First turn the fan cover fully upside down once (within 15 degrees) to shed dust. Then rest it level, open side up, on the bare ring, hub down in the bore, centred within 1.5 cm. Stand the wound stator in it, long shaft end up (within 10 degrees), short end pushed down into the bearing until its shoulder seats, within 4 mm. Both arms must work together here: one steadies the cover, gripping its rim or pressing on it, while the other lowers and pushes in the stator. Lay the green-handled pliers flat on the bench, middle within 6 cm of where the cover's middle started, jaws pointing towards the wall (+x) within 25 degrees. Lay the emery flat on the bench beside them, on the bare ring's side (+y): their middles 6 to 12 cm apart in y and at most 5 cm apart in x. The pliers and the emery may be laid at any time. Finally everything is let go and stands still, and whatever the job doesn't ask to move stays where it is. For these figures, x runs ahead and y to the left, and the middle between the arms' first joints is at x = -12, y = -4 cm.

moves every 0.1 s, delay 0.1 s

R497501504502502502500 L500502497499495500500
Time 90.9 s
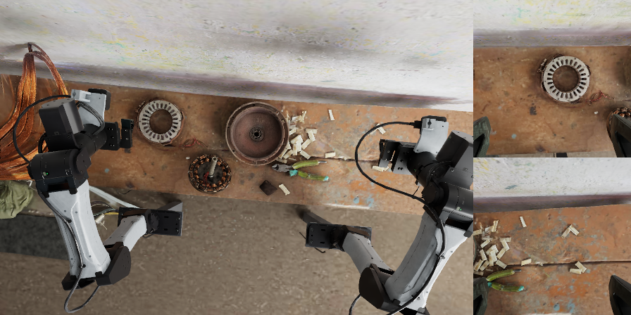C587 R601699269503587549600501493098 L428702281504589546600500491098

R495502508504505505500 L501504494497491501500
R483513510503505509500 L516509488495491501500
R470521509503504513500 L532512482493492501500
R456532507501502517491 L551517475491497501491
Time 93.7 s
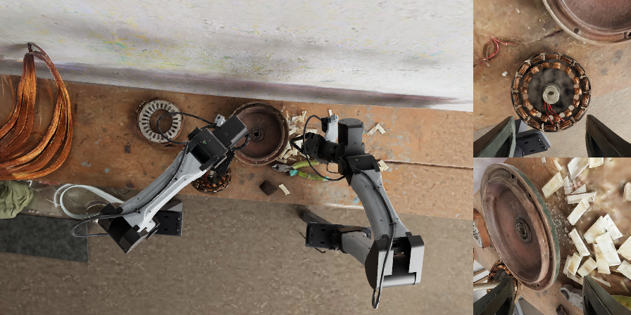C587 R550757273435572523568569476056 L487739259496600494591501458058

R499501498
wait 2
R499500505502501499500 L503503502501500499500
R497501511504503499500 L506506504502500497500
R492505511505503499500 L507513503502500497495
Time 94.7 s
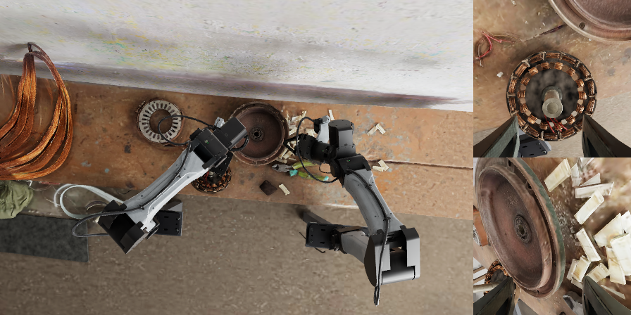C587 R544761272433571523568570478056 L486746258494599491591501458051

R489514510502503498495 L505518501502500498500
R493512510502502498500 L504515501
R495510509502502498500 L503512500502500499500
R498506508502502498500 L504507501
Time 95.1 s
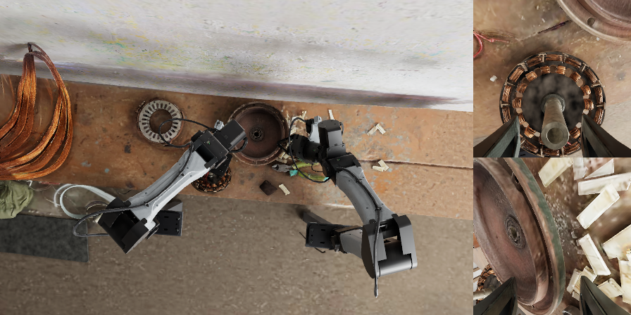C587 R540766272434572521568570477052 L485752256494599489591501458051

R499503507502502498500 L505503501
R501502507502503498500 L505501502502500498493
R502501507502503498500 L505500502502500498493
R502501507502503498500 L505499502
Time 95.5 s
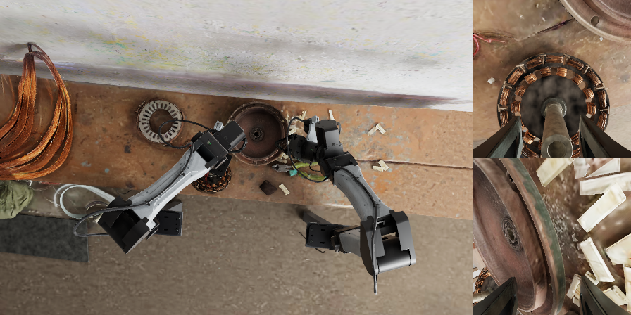C587 R539767273434572521568569477052 L485754256494599489591501458046

R502501506502502498500 L505499501
R502501506502502498500 L504499501
R502501505502502498500 L503499501
R502500504502501499489 L502499501501500499493
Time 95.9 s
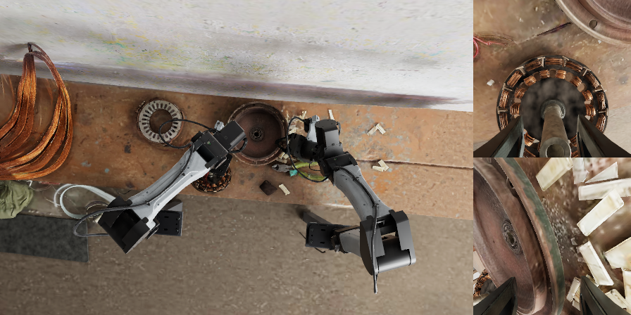C587 R539767273435572522569569477052 L486754257494599490591501458044

R501500502501501500489 L502498500501500500493
R501500501500500500494 L501498500
hold
hold
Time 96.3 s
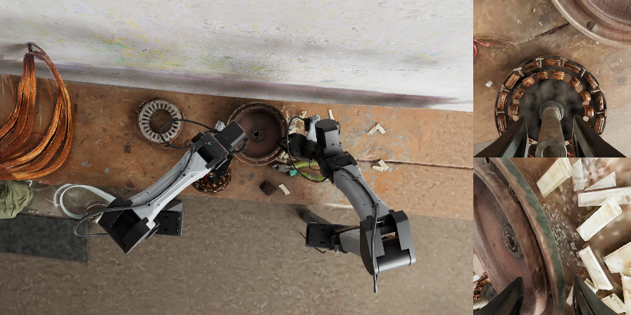C587 R539767274435573524569569477041 L486754257495599491591501458038

hold
R500499500500500500460 L500498501500499499463
R500499500500500500460 L500498501500500499463
R500499500500500500478 L501498500500500499485
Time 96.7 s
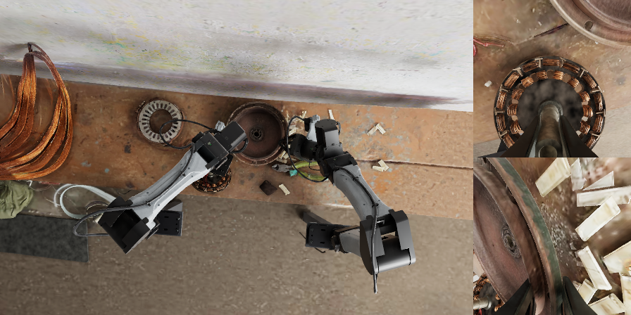C587 R539768274436573524569569477024 L486754257495599490591501458016

R500499500500500500478 L501498500500500500485
R500499500500500500478 L500498500500500500485
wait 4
R502500493496500499490
R504500486493499498490
R507492478490498497490
R510484471488497495490
R521472462489492489490 L498496499
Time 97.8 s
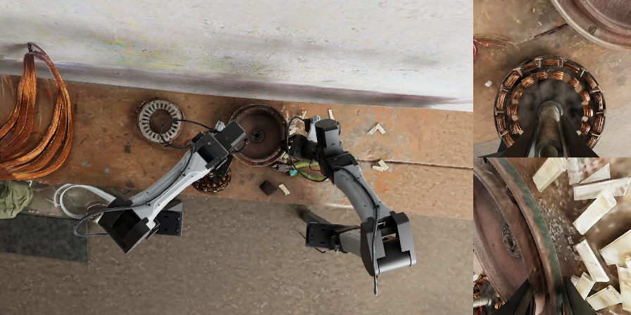C587 R540767272437575520570566474024 L486754257495599490591501458016

R530462458492488484490 L496494499501500501490
R535453461496479479490 L496485498504500500490
R535445467499472477490 L495476497507501499490
R533441474503465478490 L492463496513502496490
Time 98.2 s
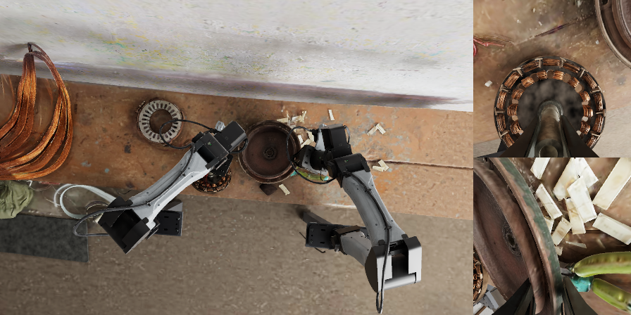C587 R550759261454588504585546476024 L486754256495599491591501459016

R534442475505462479490 L489451494518503493490
R535447475507459479490 L484441490521505489490
R536449478508457479490 L479441485521506488490
R534449485512456479490 L472448482520509489490
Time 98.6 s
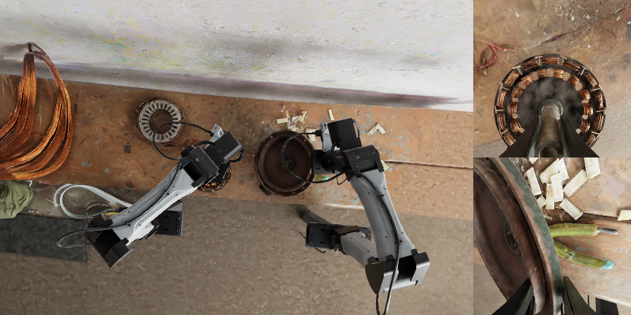C587 R560744257477597497597523510024 L485742255502600508589502455016

R532448492516456479490 L468455484519512490490
R530449498520456479490 L465460491519516489490
R527449502522455478490 L465462497519519488490
R525451506523456477490 L465465510519517486490
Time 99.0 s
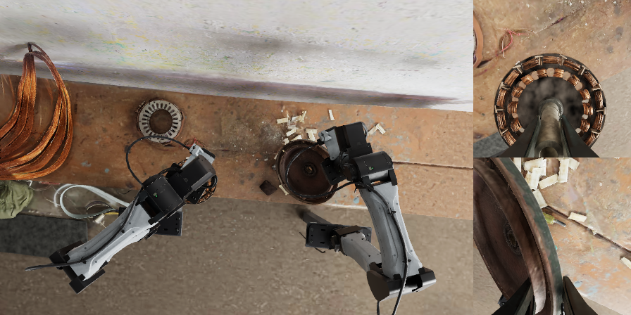C587 R569731257499600508586497550024 L473730246511598518584501446016

R523453510524457475490 L466467518519517486490
R520451515526460475490 L465471529518514488490
R517448519530462475490 L466473537519512490490
R511440522535465477490 L465475543519511492490
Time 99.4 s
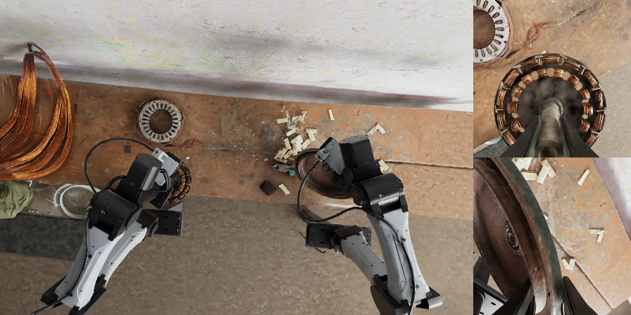C587 R575721256513595528555469578024 L454725246517596523583498445016

R508433524541467479490 L465473548520511493490
R504427521545472482490 L463473552520510493490
R502423519548476484490 L459471555521510495490
R500415515551480487490 L458472555522509496490
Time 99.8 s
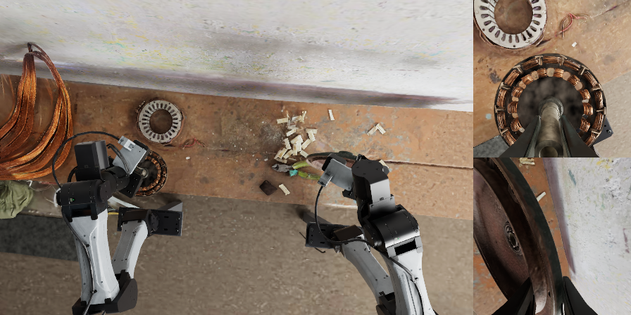C587 R577706257512578561520438576024 L436725253518596522587495451016

R498407513555483490490 L457474552522508497490
R498398506559487494490 L462476547521507497490
R499391500562489498490 L466478544519506497490
R500386491564492502490 L475477540519506498490
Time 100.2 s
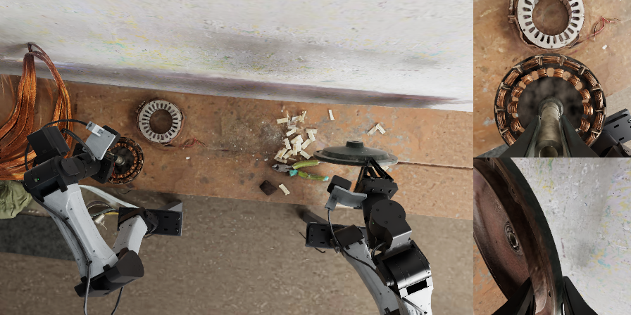C587 R577692255502549587497413549024 L419724261519595524588494453016

R502380482566493506490 L481477536519505497490
R503377470567493509490 L490476531519504497490
R505376461568494511490 L497476527518504497490
R508382450567494512490 L502477525518504497490
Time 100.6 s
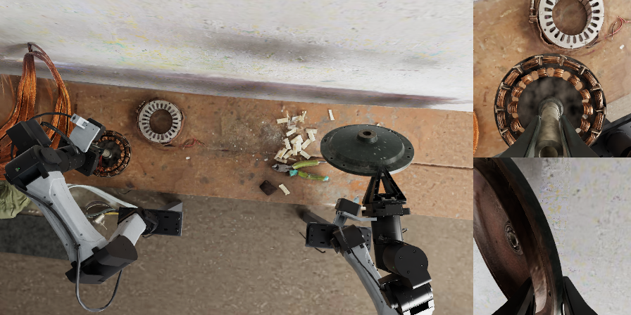C587 R577676250493508599492401508024 L411725265519595525588495453016

R512387440567495513490 L504477524517504497490
R515398436562495515490 L504477523517504497490
R514408433557493515490 L504477523517503497490
R514420437550493514490 L504477523517503497490
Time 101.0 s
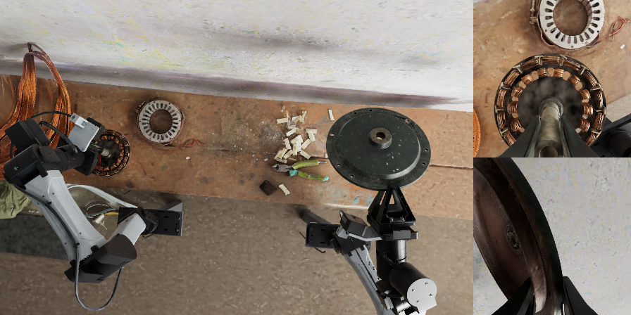C587 R577664243488471595495405470024 L411725265519595525588495452016

R515430441543494513490 L504477523517503497490
R516439448537496512490 L505478522516503497490
R516445453532497512490 L505483519514503497490
R517449457528498512490 L506488514511502496490
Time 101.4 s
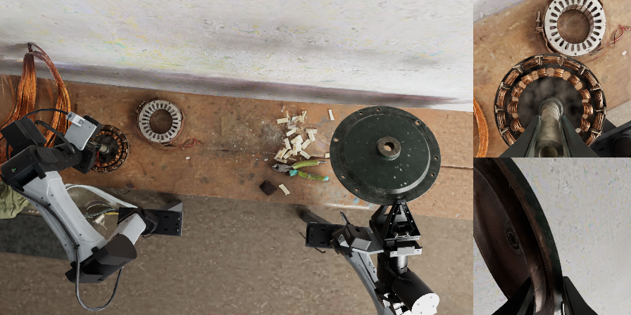C587 R577658238485453587499412452024 L410721268519593531587498451016

R517451459525498511490 L506492509508501496490
R516452460524498511490 L506494505505501497490
R516453460524497511490 L505495503504501498490
R516453460524497511490 L503496502
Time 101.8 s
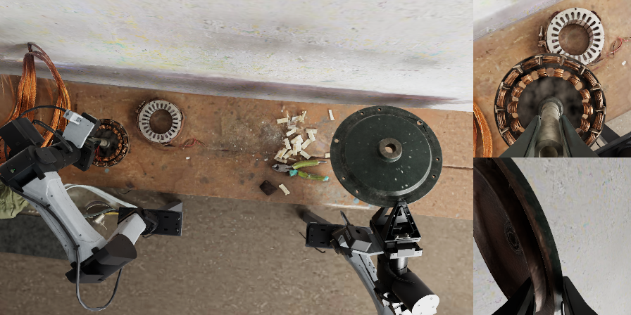C587 R577657237485451586499413450024 L411720270522591536587499450016

R515454462523497511490 L502497501
R514457466521498510490 L501498501
R512463472518499509490
R511469477515499508490
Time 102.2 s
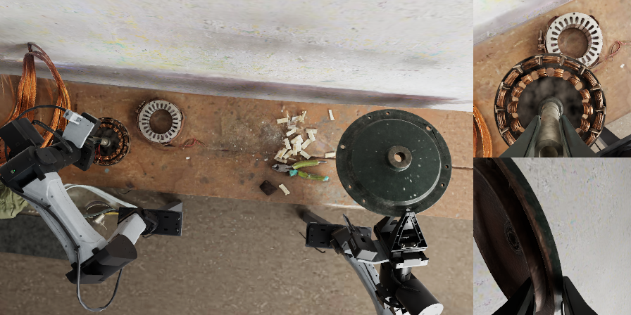C587 R578652233486443581504418443024 L412719271523590538586499449016

R509476481512499507490
R508483486509500505490
R506489491506500504490
R504494496504501502490
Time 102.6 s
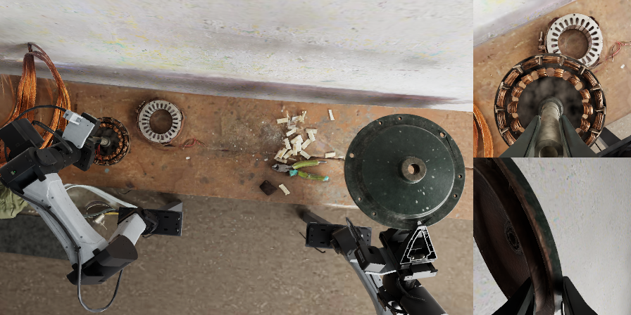C587 R580646228487434574509425435024 L412719271523590538586500449016

R502498500
R501502502
R499505505497501499490
R498506506497501499490
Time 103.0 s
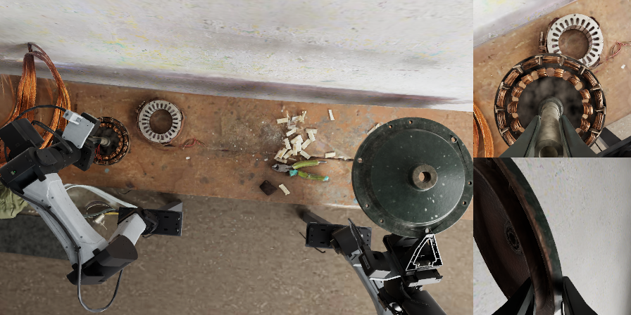C587 R582644226490430571510428431024 L412719271523590538586500449016

R497506506497500498490
R497506506497500498490
R497506506497500498490
R497506505497500499490
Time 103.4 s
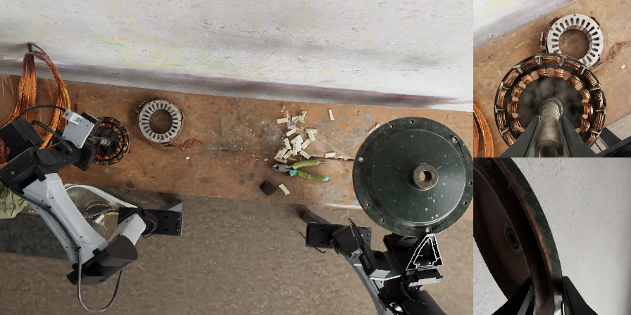C587 R582644226490431572510428432024 L412719271523590538586500449016

R498505505
R498504504
R498502502
R497501501
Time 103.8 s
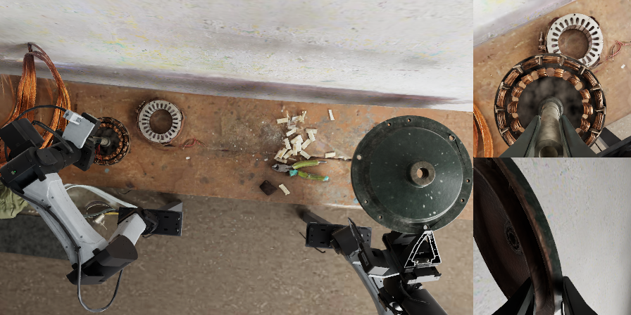C587 R581645227490433573509426433024 L412719271523590538586500449016

R497500501
R497500500
R497500500
hold
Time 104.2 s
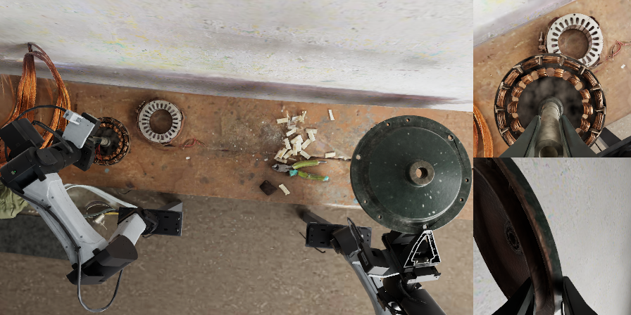C587 R581645227489433573510426433024 L412719271523590538586500449016

hold
hold
hold
hold
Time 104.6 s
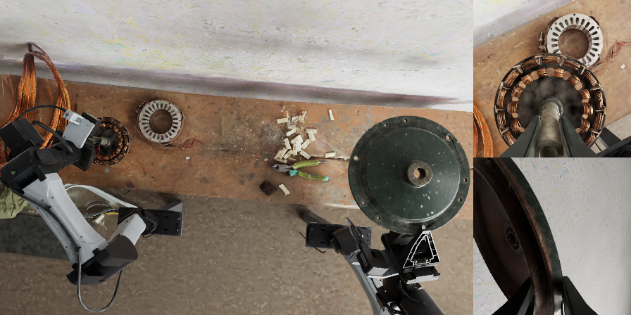C587 R581645227489432573510426433024 L412719271523590538586500449016

hold
hold
hold
hold
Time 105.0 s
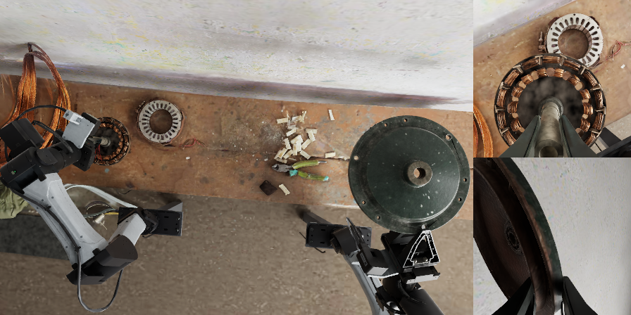C587 R581645227489433573510426433024 L412719271523590538586500449016

hold
R497510510493500498490
R494521520486499497490
R492533532475500496490
R492540540467501496490
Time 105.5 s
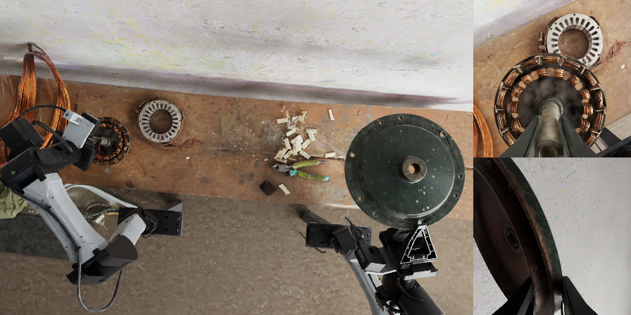C587 R580648230487438577508422438024 L412719271523590538586500449016

R492545541461502496490
R492546537458502497490
R494548529457503497490
R499548524457506498490
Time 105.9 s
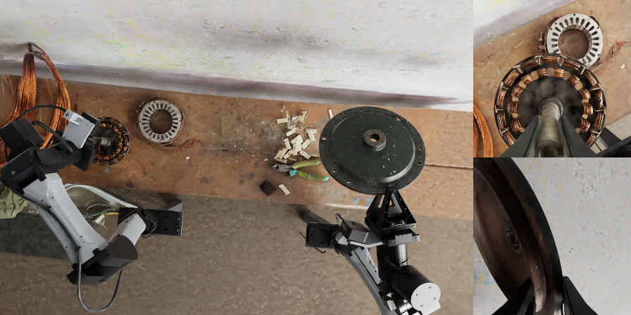C587 R574661243482470594503405470024 L412719271523590538586500449016

R502549517457508499490
R501550512458508500490
R499551507458510502490
R497551503458511504490
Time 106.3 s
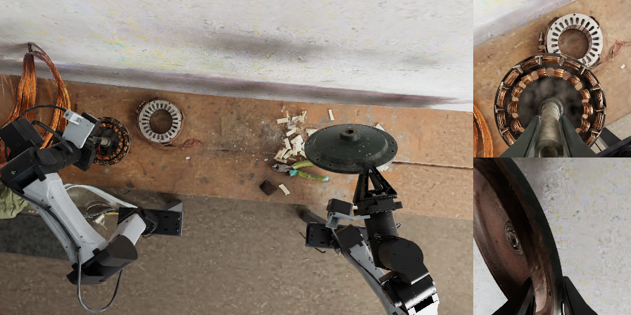C587 R569678253484524596496403523024 L412719271523590538586500449016

R494549499458514507490
R492547495458517509490
R487544491460521513490
R483542488460524515490
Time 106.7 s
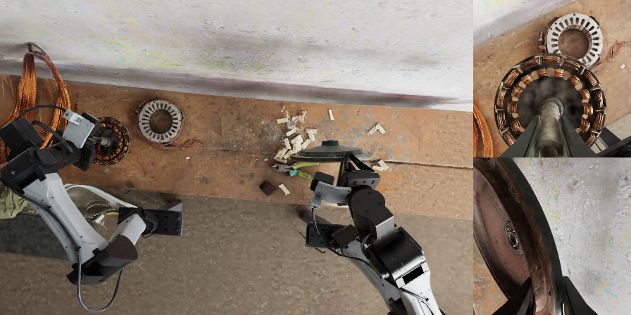C587 R563695258492565576505424565024 L412719271523590538586500449016

R479537485463528518490
R477532484464531520490
R472529483466534522490
R469527482467535523490
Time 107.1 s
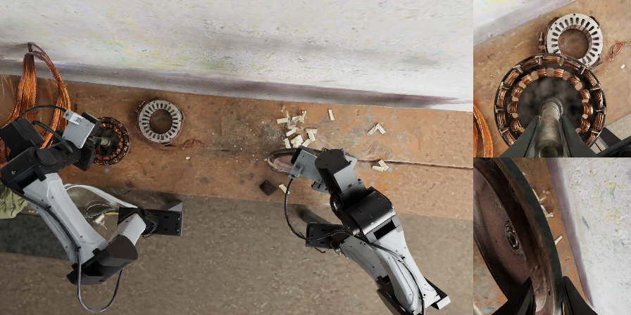C587 R553707261493587548535457583024 L412719271523590538586500449016

R467525481467537523490
R464525481467537523490
R460525482466538522490
R456525484466538521490
